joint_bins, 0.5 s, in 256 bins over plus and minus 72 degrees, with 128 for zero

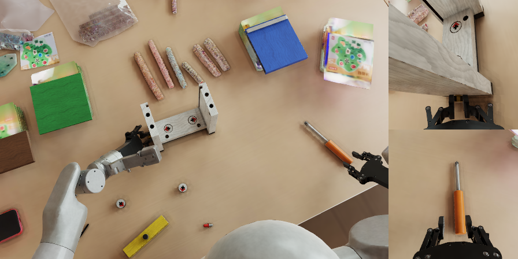R joints 25 99 -110 -97 63 -50 5, 196 -436 56, 72 36 -59, 46 -89 1, 34. L joints -24 43 52 -84 2 -4 -31, 456 101 34, 42 -67 -61, -87 -8 -49, 14. Camera 130 64 1126, 27 -9 -96, -32 -95 0

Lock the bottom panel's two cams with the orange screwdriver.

127 127 126 130 131 125 127 126 128 128 128 128 128 128 128 32
